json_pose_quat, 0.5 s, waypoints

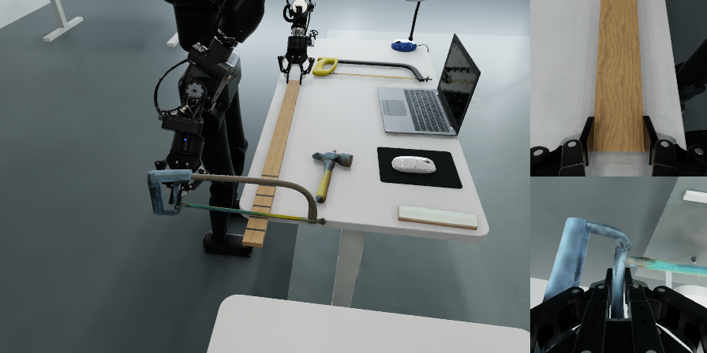R 71 -608 48, -8 -71 -70, 99 5 -16, 15. L 262 123 18, 0 -61 -79, -100 -2 1, 46. Camera 434 -1277 703, -16 76 -63, 98 19 -2
{"right": {"position": [0.071, -0.608, 0.048], "rotation": [0.223, 0.612, 0.689, -0.318], "gripper": 0.015}, "left": {"position": [0.262, 0.123, 0.018], "rotation": [0.230, 0.675, -0.662, 0.229], "gripper": 0.046}}

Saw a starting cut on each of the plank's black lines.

{"right": {"position": [0.100, -0.612, 0.068], "rotation": [0.220, 0.614, 0.684, -0.328], "gripper": 0.000}, "left": {"position": [0.262, 0.117, 0.024], "gripper": 0.000}}
